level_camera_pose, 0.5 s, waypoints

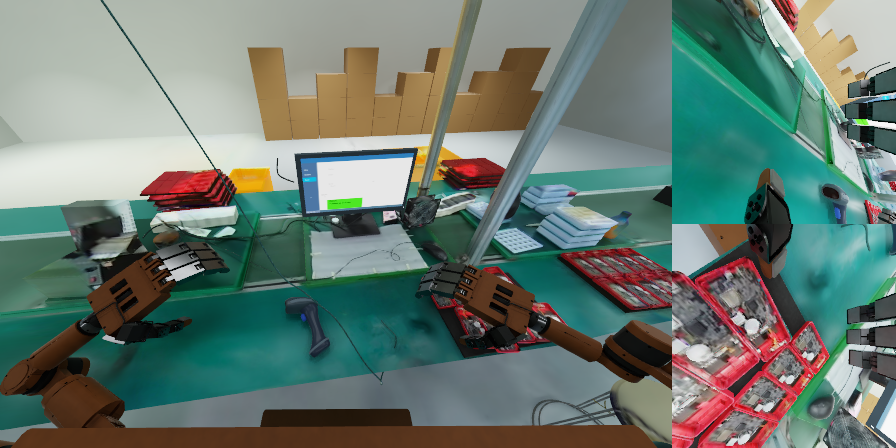R 363 627 333, 6 100 4, 0 4 -100, 114, tips -132 -30 147, -226 -162 111, -203 -194 107, -176 -221 94. L -427 556 355, 1 94 33, -1 -33 94, 121, tips -132 38 143, -217 178 106, -191 208 105, -162 233 93. Base. Camera 672, 0 61 79, 100 0 0
R591657333506600504500504400114t500500500i500500500m500500500r500500500 L393639339501594533499467594121t500500500i500500500m500500500r500500500 B500500500

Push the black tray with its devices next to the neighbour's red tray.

R578654362506600504501504400114i501500501m501500501r501500501 Li501499501r501499501 B500500498
